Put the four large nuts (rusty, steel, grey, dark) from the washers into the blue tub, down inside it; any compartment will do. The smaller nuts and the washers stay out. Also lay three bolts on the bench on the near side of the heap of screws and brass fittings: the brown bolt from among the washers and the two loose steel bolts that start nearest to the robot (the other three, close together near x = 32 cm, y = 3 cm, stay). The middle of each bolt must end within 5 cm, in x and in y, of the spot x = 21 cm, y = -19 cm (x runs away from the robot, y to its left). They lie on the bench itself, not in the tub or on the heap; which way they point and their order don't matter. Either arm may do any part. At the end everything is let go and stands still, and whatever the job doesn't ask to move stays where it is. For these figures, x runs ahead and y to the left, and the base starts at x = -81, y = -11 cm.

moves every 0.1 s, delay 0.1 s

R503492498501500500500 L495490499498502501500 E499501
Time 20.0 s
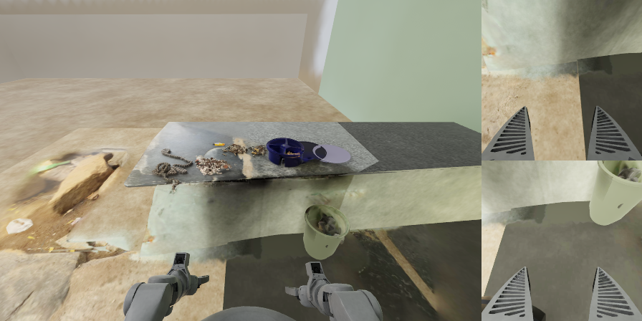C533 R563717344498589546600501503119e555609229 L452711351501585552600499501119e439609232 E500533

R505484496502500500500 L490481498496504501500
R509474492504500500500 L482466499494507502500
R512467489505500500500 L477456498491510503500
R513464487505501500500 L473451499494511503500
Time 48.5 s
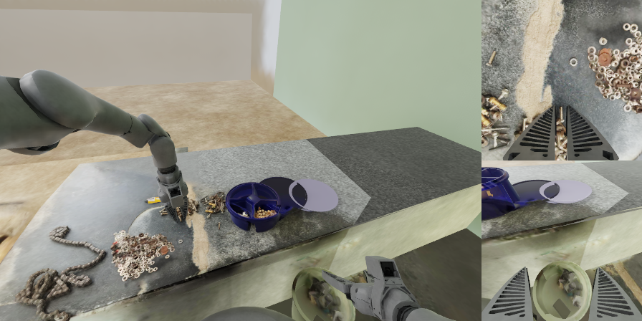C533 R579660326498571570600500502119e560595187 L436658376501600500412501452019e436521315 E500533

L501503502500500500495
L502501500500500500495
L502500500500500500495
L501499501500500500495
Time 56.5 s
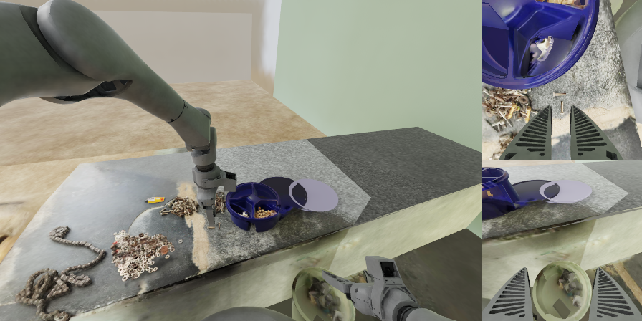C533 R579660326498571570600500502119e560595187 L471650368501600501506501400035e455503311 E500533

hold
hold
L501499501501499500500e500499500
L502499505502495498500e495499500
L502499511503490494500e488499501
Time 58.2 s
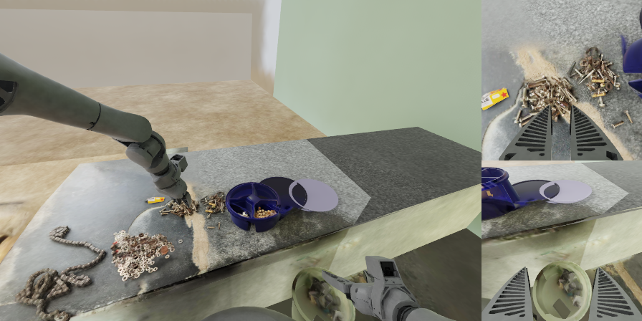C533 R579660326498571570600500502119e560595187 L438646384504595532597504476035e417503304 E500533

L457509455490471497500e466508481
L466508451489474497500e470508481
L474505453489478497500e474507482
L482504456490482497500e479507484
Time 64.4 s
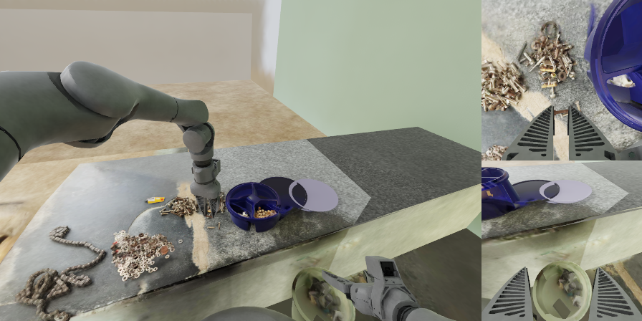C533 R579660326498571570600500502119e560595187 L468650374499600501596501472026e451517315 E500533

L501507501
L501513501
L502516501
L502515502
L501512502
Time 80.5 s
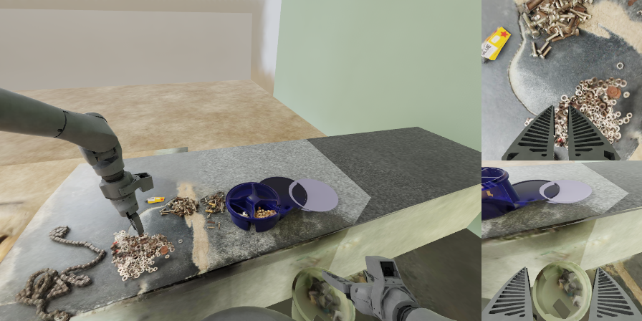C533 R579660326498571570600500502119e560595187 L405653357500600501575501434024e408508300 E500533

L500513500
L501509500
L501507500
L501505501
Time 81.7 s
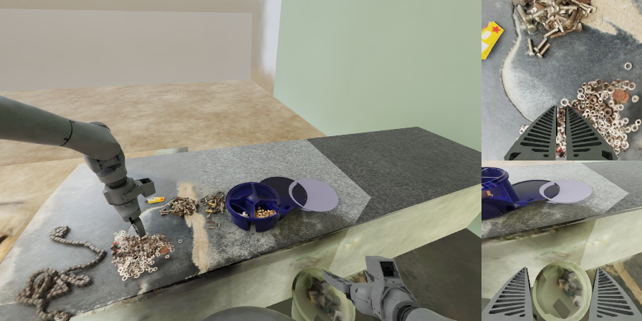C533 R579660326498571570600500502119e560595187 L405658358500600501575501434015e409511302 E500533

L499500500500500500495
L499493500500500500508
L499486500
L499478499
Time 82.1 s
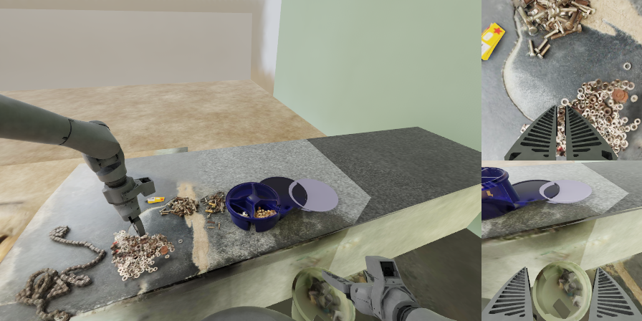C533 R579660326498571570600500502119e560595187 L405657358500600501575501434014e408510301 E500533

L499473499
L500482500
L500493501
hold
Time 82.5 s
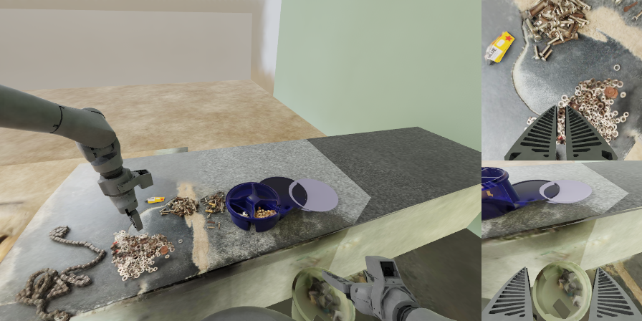C533 R579660326498571570600500502119e560595187 L405649358500600501575501434014e408505299 E500533

L499500498
L499500498
L499500498
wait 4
L504498505e505499503
L516491517502500501500e515496509
L537483533503500502500e529493516
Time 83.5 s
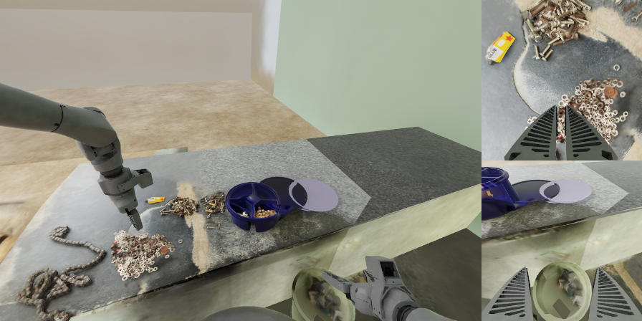C533 R579660326498571570600500502119e560595187 L406648359500600501575501434014e410505300 E500533

L559476545504501501500e544492521
L579476544504502500500e555492522
L599476538504504500500e564493519
L615479525503505499500e569496515
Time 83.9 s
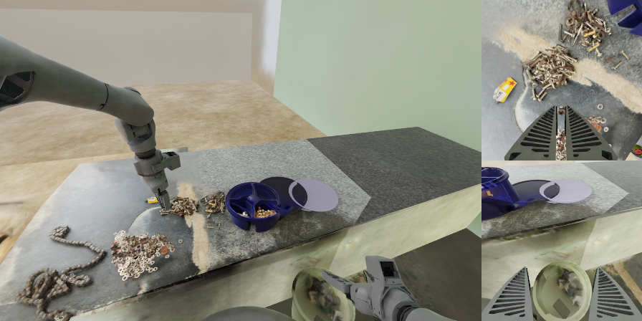C533 R579660326498571570600500502119e560595187 L427640373499600506575504434014e423502306 E500533

L622484508501506497500e569499509
L619488493499506496500e565502503
L605492482498506497500e556504499
L582496478498505497500e544505497
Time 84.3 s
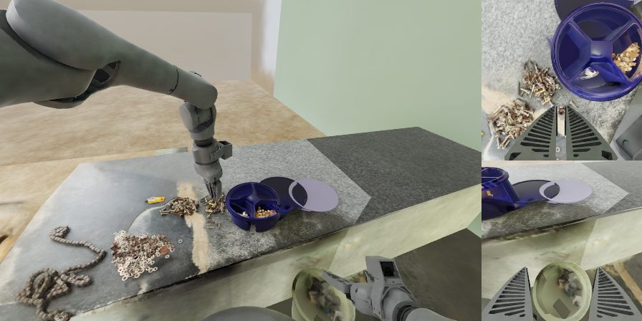C533 R579660326498571570600500502119e560595187 L479631378505600508571502429014e451501311 E500533

L551500483498504498500e527504497
L522500494e513504499
L507501498
L502501500
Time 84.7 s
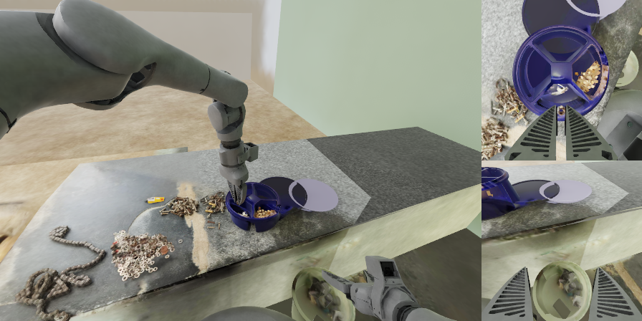C533 R579660326498571570600500502119e560595187 L496631373508600505567499426014e461501310 E500533

hold
hold
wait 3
L502506500
L502512501
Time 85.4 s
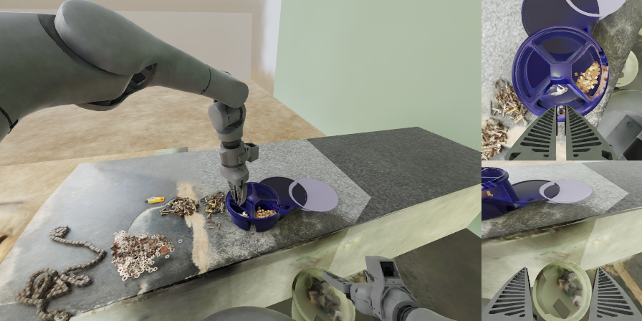C533 R579660326498571570600500502119e560595187 L497631373508600505567499426014e462502310 E500533

L502515502500499500500
L501512503
L501512502
L502514501
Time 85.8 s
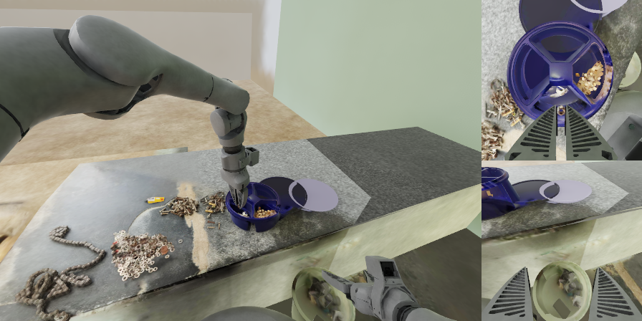C533 R579660326498571570600500502119e560595187 L497636373507600505568498427014e463505311 E500533

L501516501
L501516502
L500516502
L500513502
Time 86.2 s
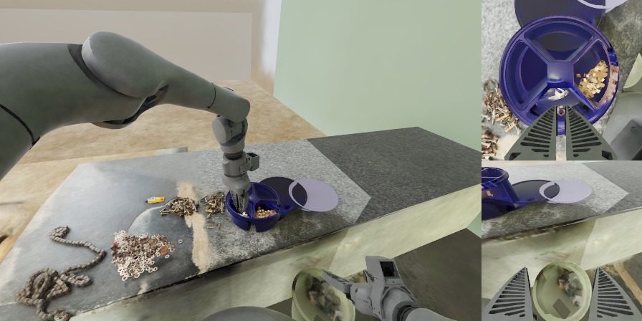C533 R579660326498571570600500502119e560595187 L498641373508600505568498427014e464509312 E500533

L500513502e507508500
L501514502
L504514501
L503516500
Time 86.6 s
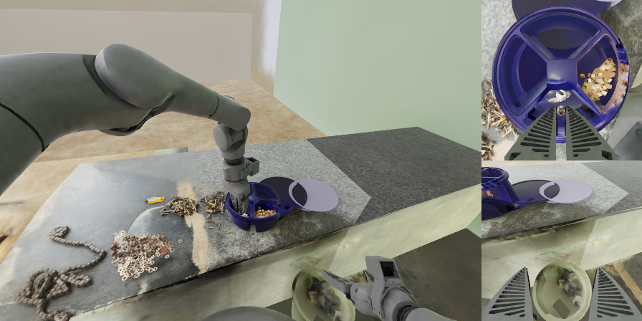C533 R579660326498571570600500502119e560595187 L498647374507600505568499427014e466513312 E500533

L502516501
L501512501
L500509501
L500509502
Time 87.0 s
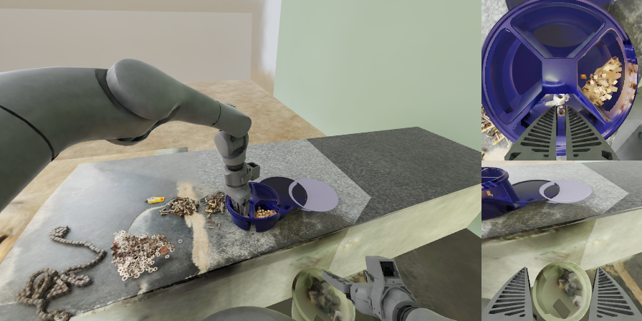C533 R579660326498571570600500502119e560595187 L499652374508600505568498427014e467517312 E500533

L500506502500500500514
L500502501500500500509
L498490501
L497481500
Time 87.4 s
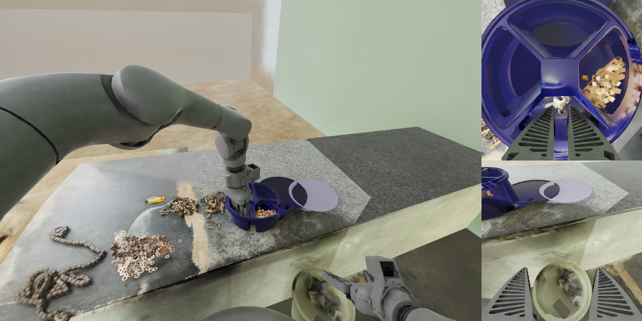C533 R579660326498571570600500502119e560595187 L499653374508600505568498427024e468517312 E500533

L497467500
L497459500
L496455501
L496455500
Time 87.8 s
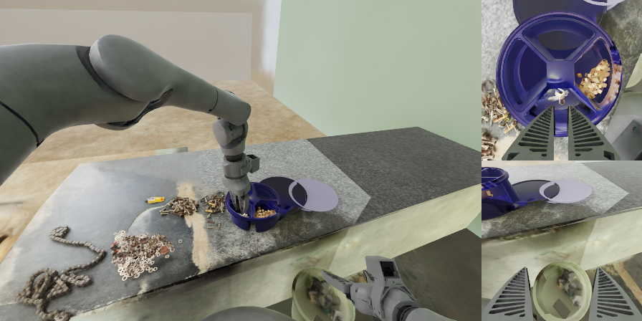C533 R579660326498571570600500502119e560595187 L498640373507600505568498427024e465509311 E500533

L498472500
L500490501
hold
hold
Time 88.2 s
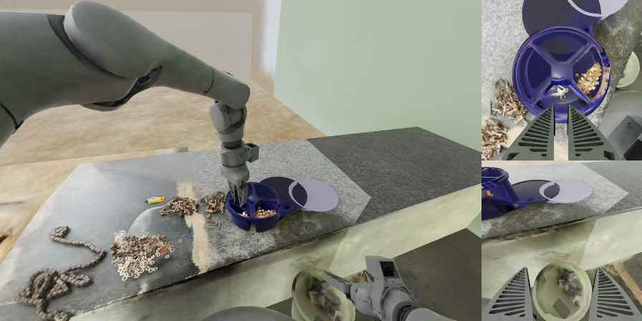C533 R579660326498571570600500502119e560595187 L497632374507600505568499427024e463502310 E500533

hold
L493500501500499500500e495498501
L470501507501495501500e483496502
L438503513502490503500e467493503
L412504513502486504500e451492502
L396507505502483504500e439491499
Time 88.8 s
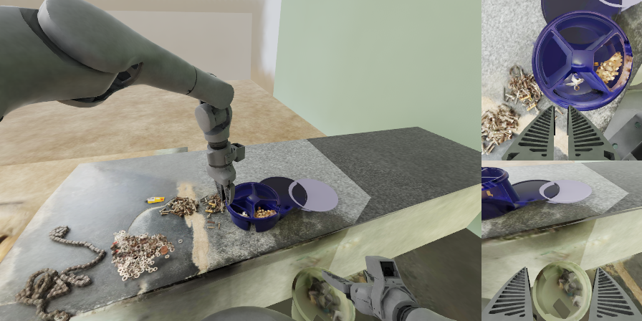C533 R579660326498571570600500502119e560595187 L485632375505600506573501431024e457501310 E500533

L388512491501480503500e431492493
L392516475500479501500e427495486
L403520461499479500500e427499479
L422523451498480499500e432504474
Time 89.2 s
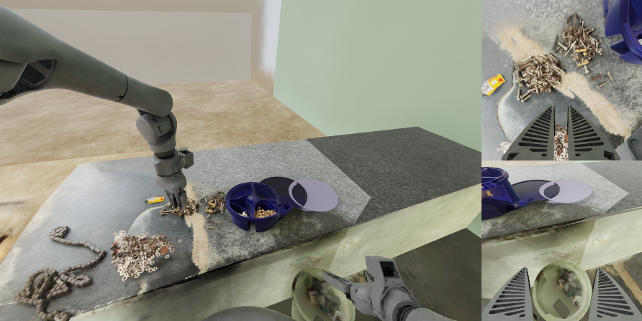C533 R579660326498571570600500502119e560595187 L436639369496600507589506455024e429499306 E500533

L442525446497482497500e440508472
L461523449497485496500e451509473
L477518460498489497500e464509477
L490510476499493498500e478506485
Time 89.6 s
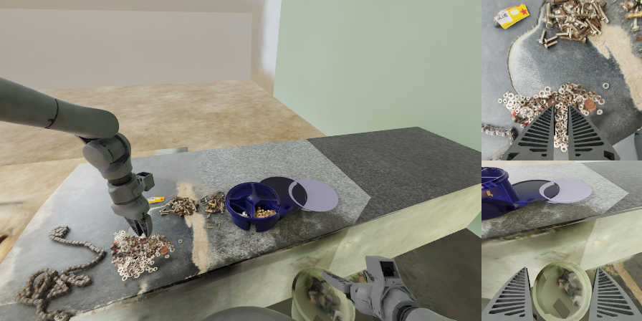C533 R579660326498571570600500502119e560595187 L414648348498600501597503476024e407501297 E500533

L497504491500497498500e491503493
hold
hold
hold
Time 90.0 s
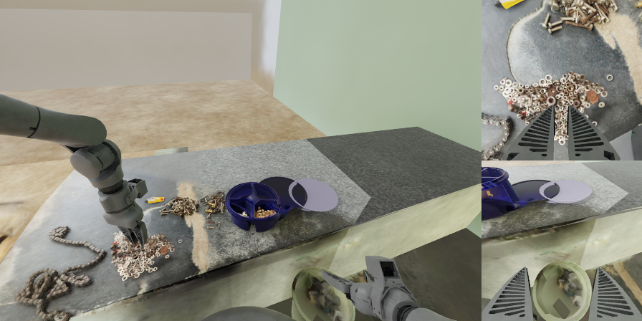C533 R579660326498571570600500502119e560595187 L413650343500600500598500480024e402502293 E500533

hold
hold
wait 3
L500506500
L500512501
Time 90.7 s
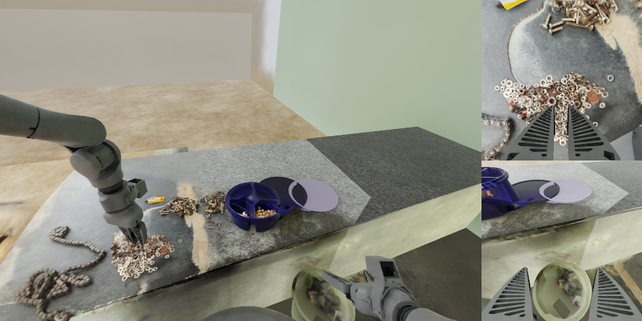C533 R579660326498571570600500502119e560595187 L413650344500600501598500480024e402502293 E500533

L500515500
L501515501
L501513501
L501509500
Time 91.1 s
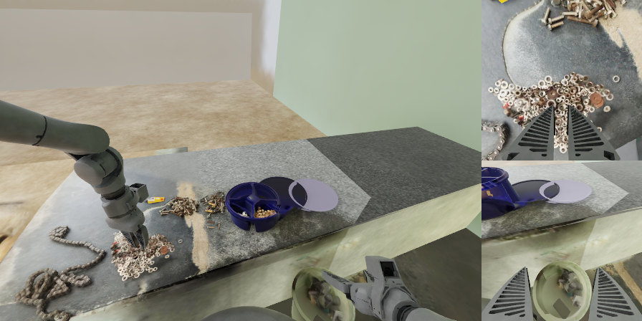C533 R579660326498571570600500502119e560595187 L412656344500600501598500481024e403505295 E500533

L501507501
L501505502
L501503501e497506500
L501501501500500500495e497505499
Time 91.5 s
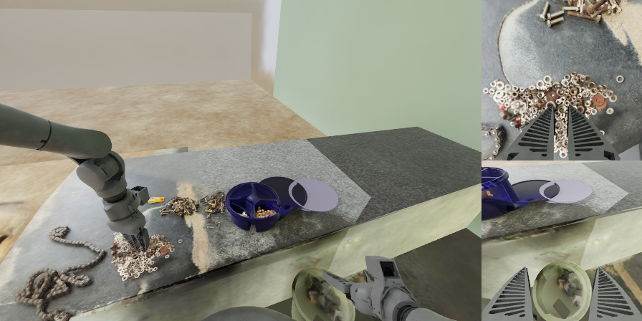C533 R579660326498571570600500502119e560595187 L413658344500600501598500480024e403507296 E500533

L498501497499500501495
L499500499499500501495
L500500499499500500495
L501500499500500500495
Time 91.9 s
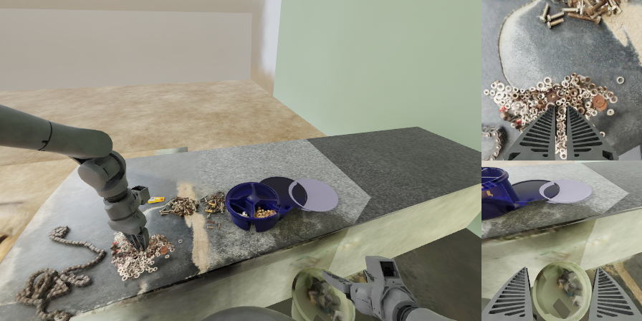C533 R579660326498571570600500502119e560595187 L412658344499600501598501480018e403507296 E500533

L501500499500500500495
L501500500500500500495
L500500501500500500495
L500493501500500500508
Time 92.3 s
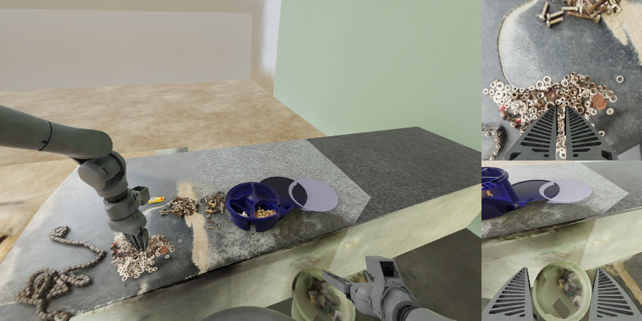C533 R579660326498571570600500502119e560595187 L413658344499600501598501480014e403507296 E500533

L501486500
L500477500
L499473499
L499482500
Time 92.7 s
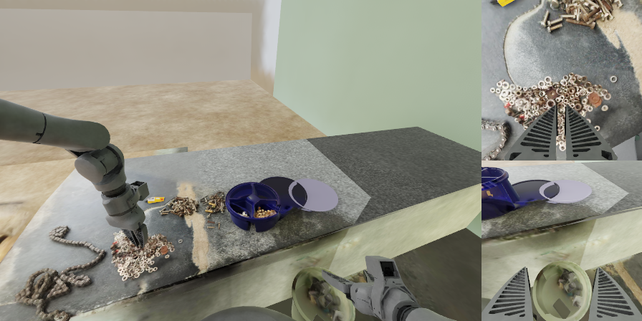C533 R579660326498571570600500502119e560595187 L413652344499600501598501480014e402504294 E500533

L499494500
L499500498
L499500498
L499500498
L499501498
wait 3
L504497507501502500500e504499503
L519489526503507501500e515497512
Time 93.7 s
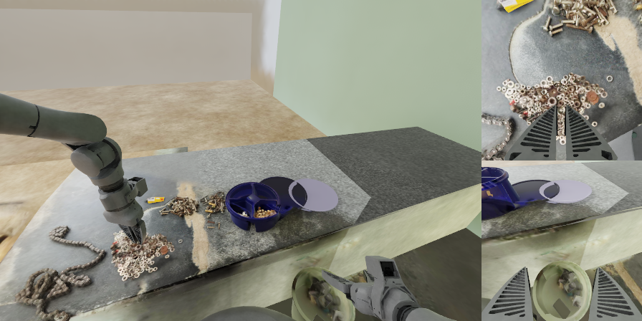C533 R579660326498571570600500502119e560595187 L413649344499600501598501480014e403502293 E500533

L543480551506515502500e530496522
L570476561506521501500e544497530
L598477557506525499500e555501533
L620481544505527498500e560505530
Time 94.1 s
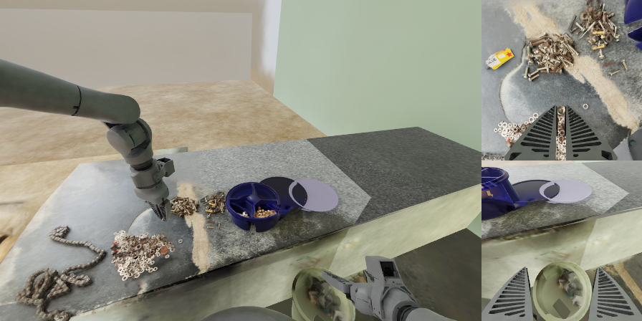C533 R579660326498571570600500502119e560595187 L435639365500600510591504459014e415501301 E500533

L633484524504526496500e560509526
L627490503501522494500e554511519
L604493492500518494500e544511512
L566498490499511496500e528508507
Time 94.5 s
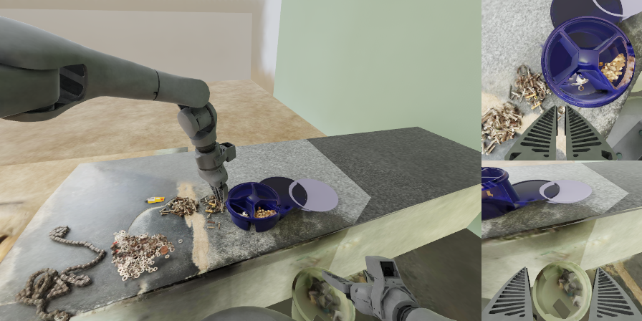C533 R579660326498571570600500502119e560595187 L485631375512598514573501432014e435502310 E500533

L527501494499505499500e513505503
L505501499
hold
hold
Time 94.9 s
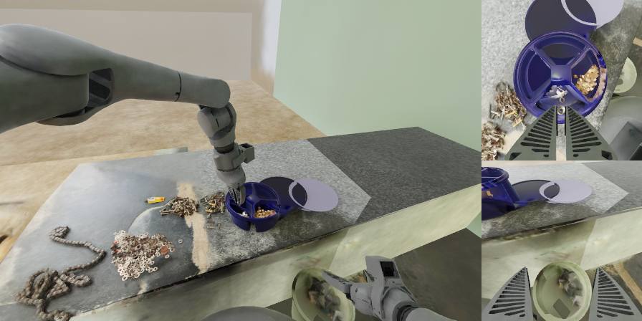C533 R579660326498571570600500502119e560595187 L496631373515598512568498427014e441504312 E500533

L502500501
L502500501
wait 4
L501506502
L502512503
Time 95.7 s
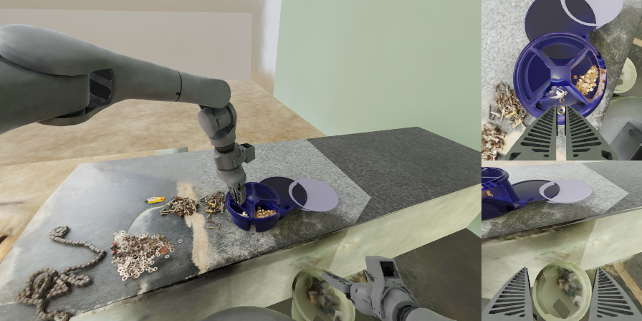C533 R579660326498571570600500502119e560595187 L497631373515598512568499427014e441504312 E500533

L503515503500501500500
L502512502
L502513501
L502515502
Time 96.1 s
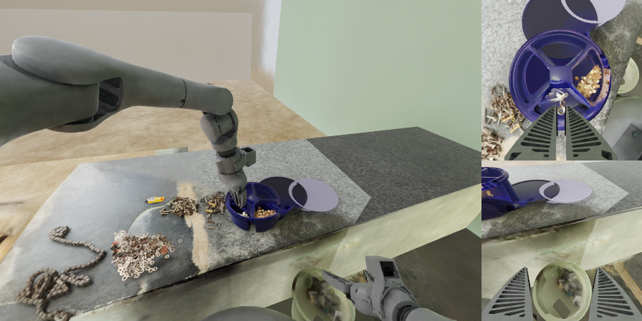C533 R579660326498571570600500502119e560595187 L498636374515598512567499426014e443508313 E500533

L502516502
L502516502
L502516501
L502511500e505502501
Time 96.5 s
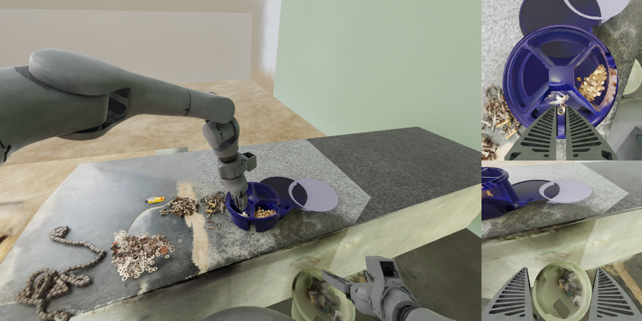C533 R579660326498571570600500502119e560595187 L499641375515598512567499426014e445511314 E500533

L502511501
L504511503
L503515502
L502516501
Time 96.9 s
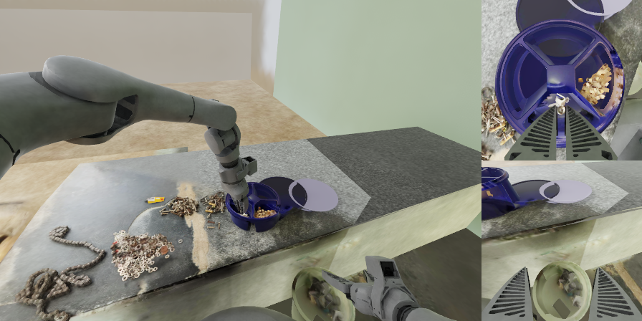C533 R579660326498571570600500502119e560595187 L499646375515598512567499426014e448513315 E500533

L502516501
L501511501
L501508501
L501508502
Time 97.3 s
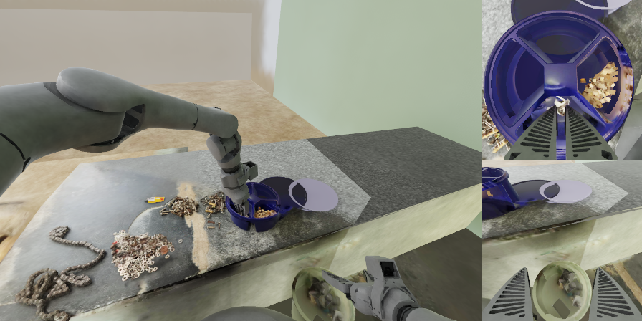C533 R579660326498571570600500502119e560595187 L500651376515598512567499426014e450517315 E500533

L500506501501500500514
L500502500501500500510
L498491498500500499505
L498480498
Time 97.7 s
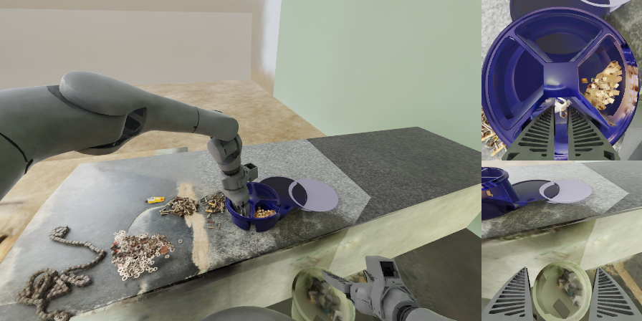C533 R579660326498571570600500502119e560595187 L500652376515598512567499426024e449517315 E500533

L496468498
L494461497
L492458498
L492458498
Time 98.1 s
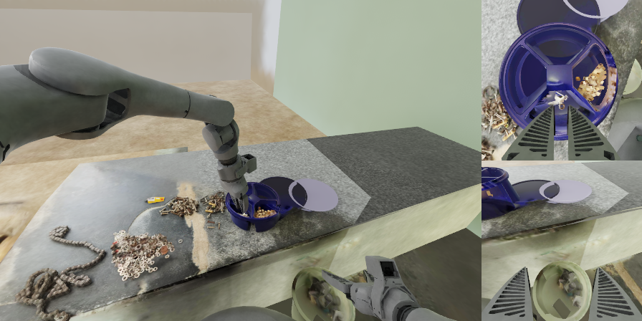C533 R579660326498571570600500502119e560595187 L499642374516598512567498426024e445511314 E500533

L495474499
L498490501e501491497
Le504496499
L502498500
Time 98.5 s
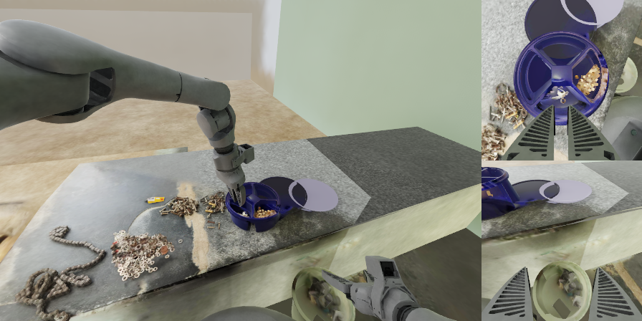C533 R579660326498571570600500502119e560595187 L496632374515598512567499426024e442504312 E500533

L502499499
hold
hold
hold
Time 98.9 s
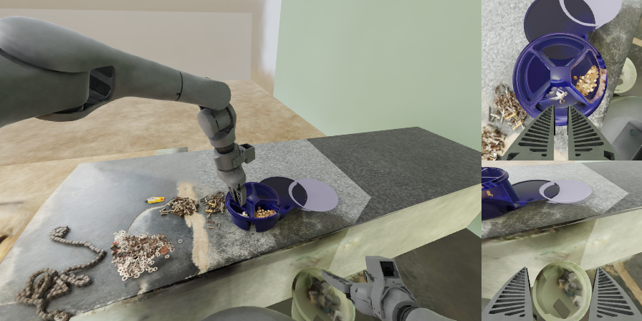C533 R579660326498571570600500502119e560595187 L497631373516598512567499426024e443503311 E500533

hold
L497501502e501500500
L488501506501500501500e497499500
L476500512503501503500e491498499
L464501515504502504500e484497497
